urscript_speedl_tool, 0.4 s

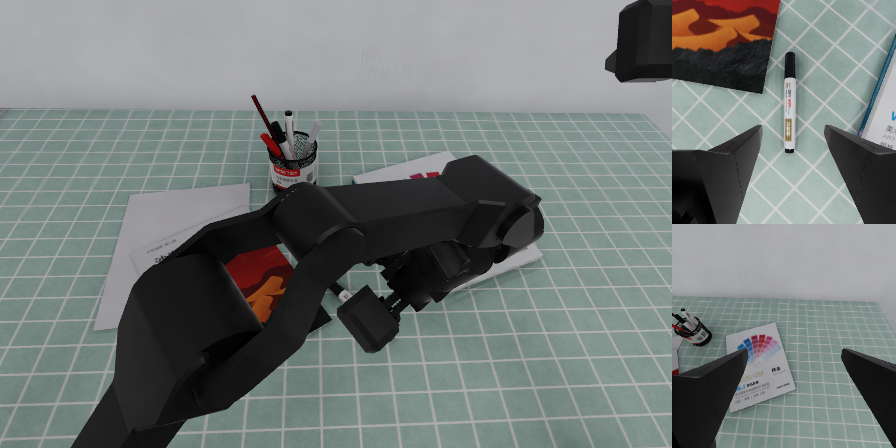R 331 188 405, -7 63 77, 100 0 9, 86. L 79 474 302, -30 92 27, 71 3 71, 58. Camera 543, 3 73 68, 100 -4 0

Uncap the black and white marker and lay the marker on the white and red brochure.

speedl(in_tool([0.001, 0.000, -0.001, 0.00, 0.00, 0.00]), a=5) # right
rq_move(0) # right
speedl(in_tool([-0.009, -0.001, 0.027, -0.02, -0.01, 0.01]), a=5) # left
rq_move(107) # left
